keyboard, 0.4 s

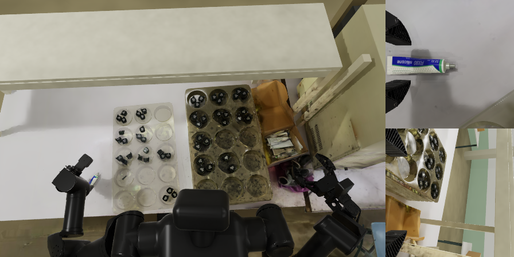R 451 1017 254, -42 26 87, 90 -3 44, 105. L -565 1361 199, 0 100 0, 84 1 -54, 54. Camera 1406, 0 94 35, 100 0 0

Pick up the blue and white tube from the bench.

L> d1 f7 s2 x5
